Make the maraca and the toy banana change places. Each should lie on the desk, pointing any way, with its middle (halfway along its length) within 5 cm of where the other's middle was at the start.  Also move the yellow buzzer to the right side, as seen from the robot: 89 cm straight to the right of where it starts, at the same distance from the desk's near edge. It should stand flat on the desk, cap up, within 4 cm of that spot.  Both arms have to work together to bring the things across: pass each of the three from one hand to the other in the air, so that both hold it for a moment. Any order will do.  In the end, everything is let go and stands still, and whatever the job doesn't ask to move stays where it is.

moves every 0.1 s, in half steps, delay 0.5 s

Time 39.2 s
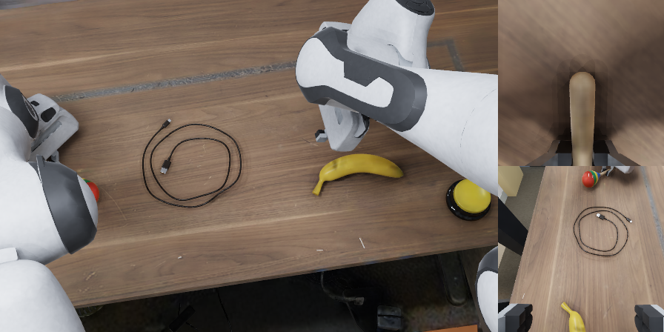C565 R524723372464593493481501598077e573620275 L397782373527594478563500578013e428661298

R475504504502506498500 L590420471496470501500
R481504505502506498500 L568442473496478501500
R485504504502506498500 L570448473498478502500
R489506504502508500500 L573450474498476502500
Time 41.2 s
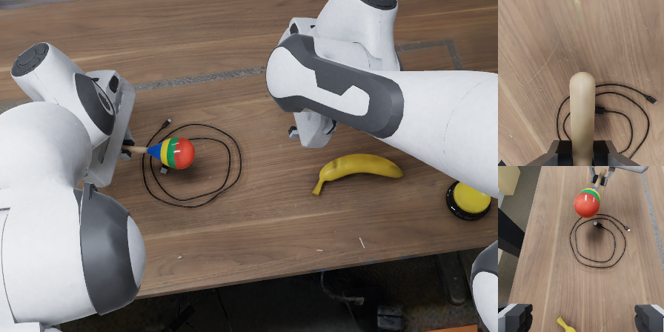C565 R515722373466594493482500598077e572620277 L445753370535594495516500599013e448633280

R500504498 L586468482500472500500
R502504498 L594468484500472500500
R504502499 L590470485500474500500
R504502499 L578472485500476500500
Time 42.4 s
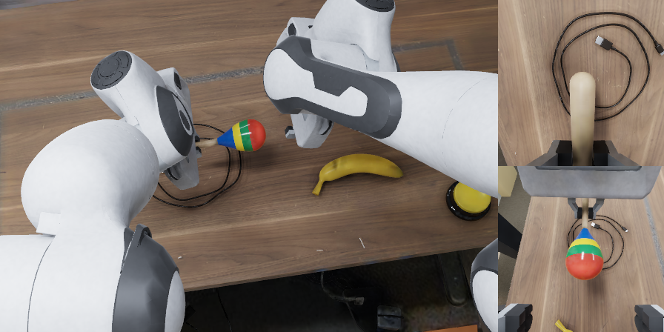C565 R514722373466594494483500599077e572621278 L476746368534594505486500599013e458627272

L523484496
L523484496
L517486497
L513486496
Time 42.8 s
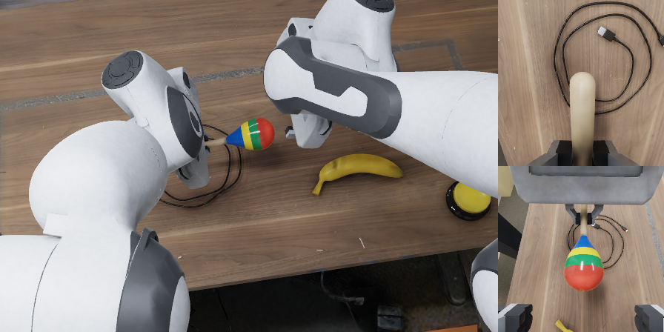C565 R514722373466594494484500599077e572621278 L480745368534594505485500599013e459627271

L509486497
L507486497
L507486497
L507486497
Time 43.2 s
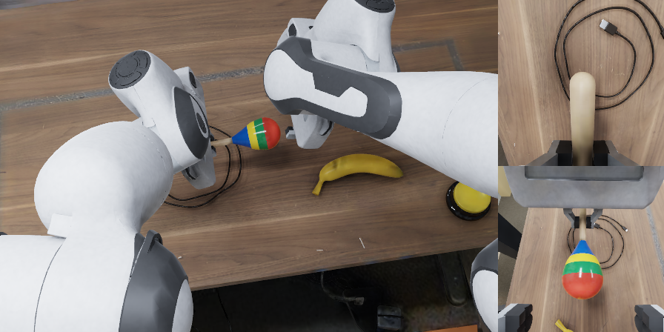C565 R514722373466594494484500599077e572621278 L482745368534594505485500599013e459627271

L507486497
L505488497
L503492496
L499498496
L495502495
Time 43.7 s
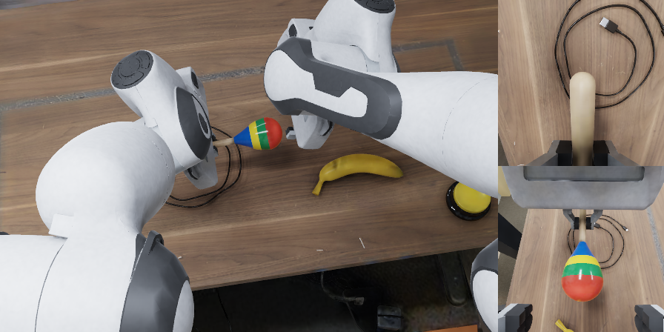C565 R514723373466594494484500599077e572621278 L483745368534594505485500599013e459627271

L495502495
L495502495
L497502495
L496500497
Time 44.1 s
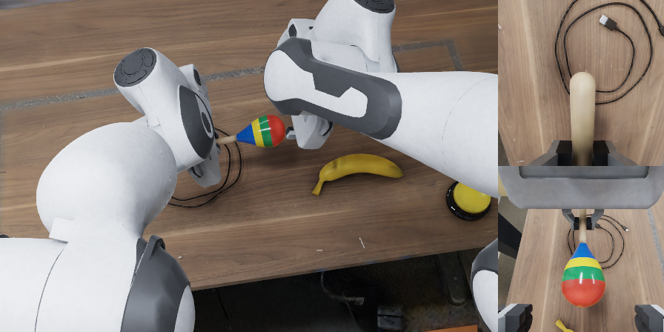C565 R514723373466594494484500599077e572621278 L484743368534594506484500599013e460626270

L496500497
L496500497
L496500497
L496500499
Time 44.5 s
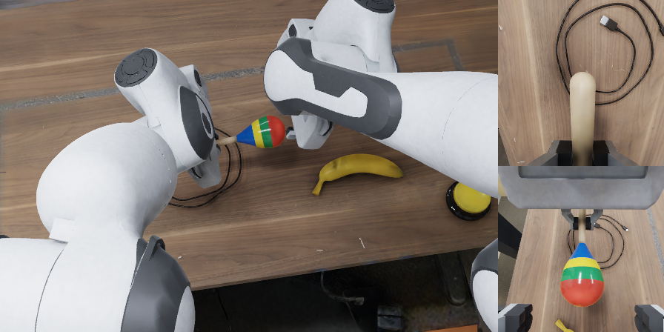C565 R514723373466594494484500599077e572621278 L484743367534594505484500599013e460626270

L496498499
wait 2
R489514496
R477530494
R467550492
R463562492
R466562496
R472558499
R475550502
R479542504
R481536505
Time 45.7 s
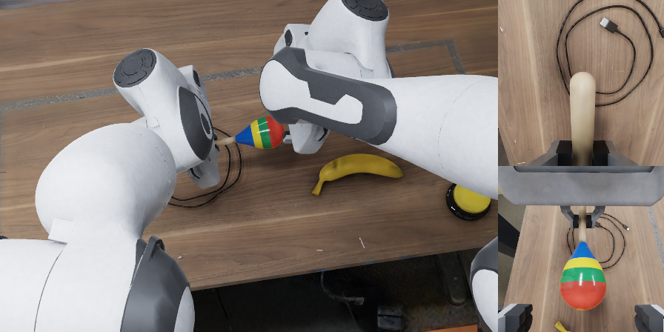C565 R512727371468594496484499599077e572621280 L483743367534594506484500599013e460626270

R487526506
R489524504
R489524504
R487528504
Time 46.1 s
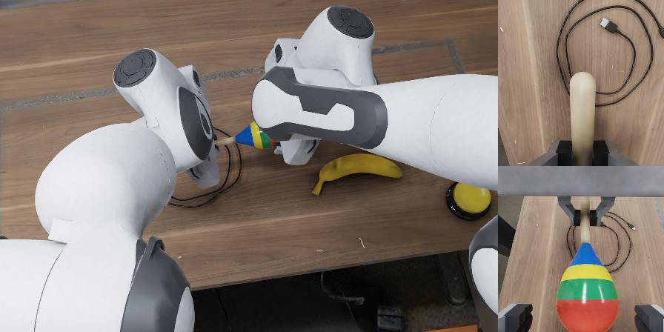C565 R509733371467594495484499599077e573623284 L483743367534594506484500599013e460626270

R487530504
R489526504
R491522505
R493516505
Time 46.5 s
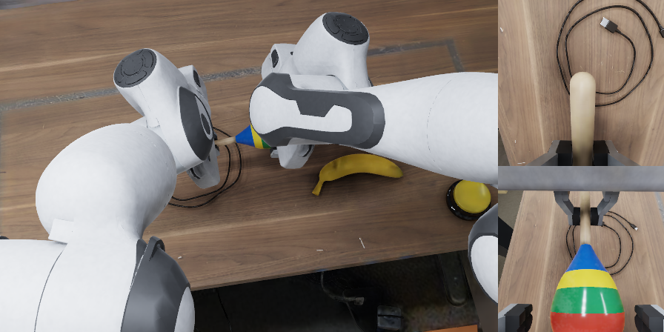C565 R508736370467594495484499599077e573624287 L483743367534594506484500599013e460626270

R495512505
R495512505
R495510505
R495510505
